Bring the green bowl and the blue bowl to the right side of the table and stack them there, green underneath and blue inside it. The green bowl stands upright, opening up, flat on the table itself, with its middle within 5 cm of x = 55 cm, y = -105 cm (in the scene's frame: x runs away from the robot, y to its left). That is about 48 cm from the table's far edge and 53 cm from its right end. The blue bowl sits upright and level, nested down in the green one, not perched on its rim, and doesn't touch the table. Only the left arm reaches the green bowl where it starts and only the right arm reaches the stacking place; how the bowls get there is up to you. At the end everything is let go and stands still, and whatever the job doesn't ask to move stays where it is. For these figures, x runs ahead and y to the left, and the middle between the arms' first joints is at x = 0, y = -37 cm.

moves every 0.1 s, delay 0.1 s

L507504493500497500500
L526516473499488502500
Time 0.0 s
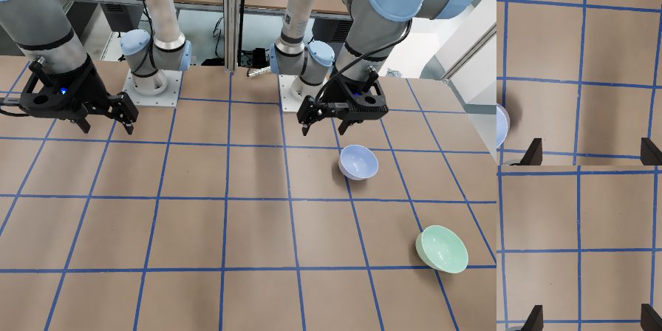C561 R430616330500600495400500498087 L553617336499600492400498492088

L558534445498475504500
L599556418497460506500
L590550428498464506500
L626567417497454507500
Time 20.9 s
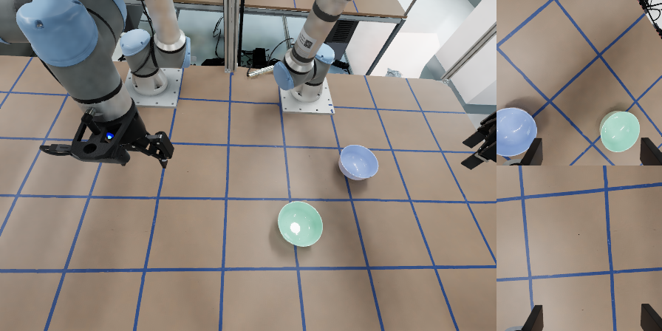C561 R455630313506600493400506507087 L626605316484597482438476425087

R621571461500509492500
R594556473500507494500
R624575476501509492500
R597559484501507493500
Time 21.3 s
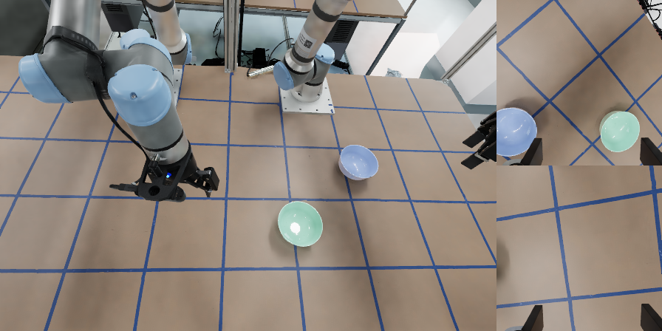C561 R481645304511599492402512513087 L626605316485597482438476425087

R622577490501508492500
R594560496501506494500
R613574504502508493500
R586557505502506494500
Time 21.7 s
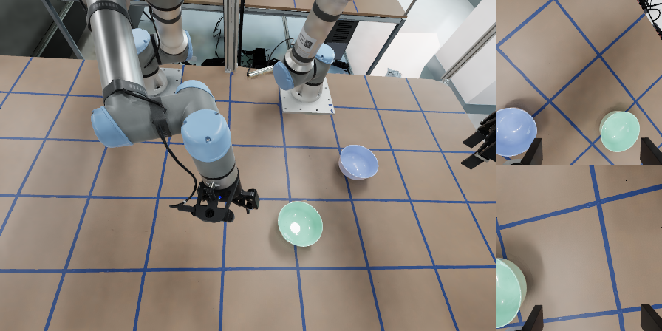C561 R504660301516598492403517519087 L626605316485597482438476425087

R597566512503507494500
R595566517503506494500
R582558518503505495500
R560543514502504496500
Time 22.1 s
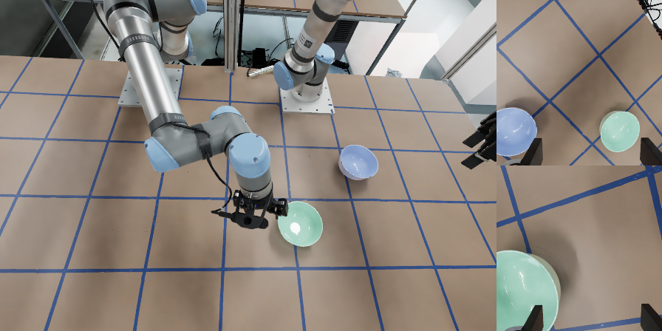C561 R529677304521598493406522525087 L626605316485597482438476425087

R537527510501502497500
R520515506
R510508503
R505504501
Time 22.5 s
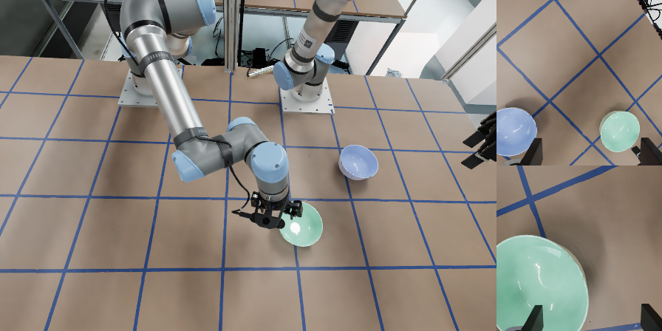C561 R538683306523597493407524527087 L626605316485597482438476425087

R503503501
R502502501
hold
hold
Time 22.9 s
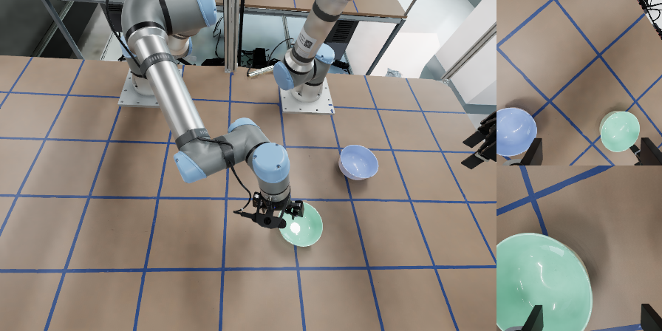C561 R538684307523597493407524527087 L626605316485597482438476425087

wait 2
R501509499
R506528499
R508538499
R507535500
R505526500
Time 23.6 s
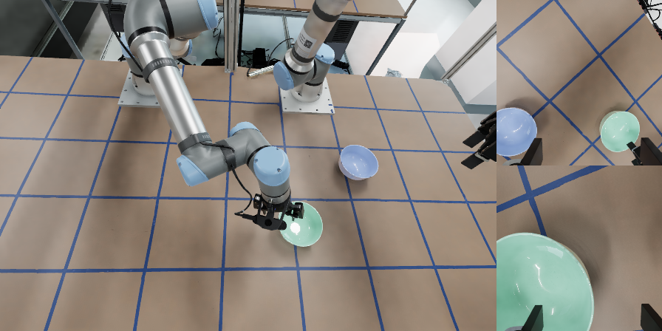C561 R540690306523597494407524527087 L626605316485597482438476425087

R502515500
R501508500
R500504500
hold
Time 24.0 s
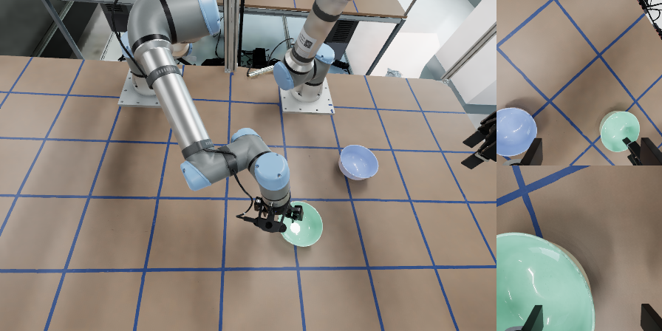C561 R541693307523597493407524527087 L626605316485597482438476425087

hold
hold
hold
hold
R500499500500500500460
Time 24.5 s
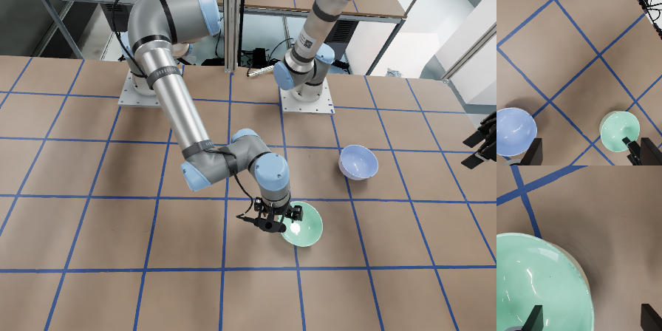C561 R540694307523597493407524527087 L626605316485597482438476425087

R500499500500500500460
R500499500500500500460
hold
R500499500500500500460
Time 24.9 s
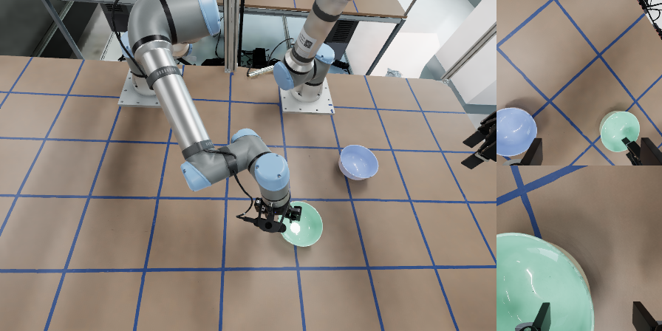C561 R540694307523597493407524527068 L626605316485597482438476425087

R500499500500500500460
R500499500500500500460
R500499500500500500460
R500499500500500500460
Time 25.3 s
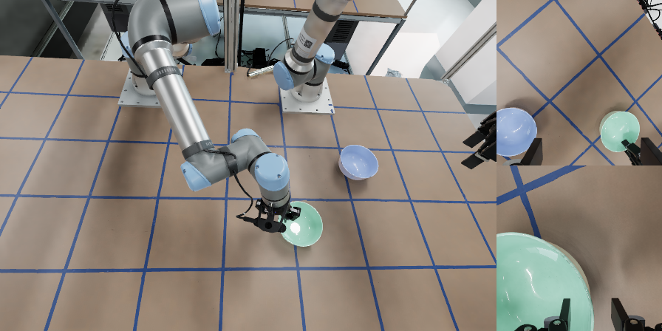C561 R540694307523597494407524527033 L626605316485597482438476425087

R500499500500500500474
R500499500500500500488
R500499499500500500493
hold
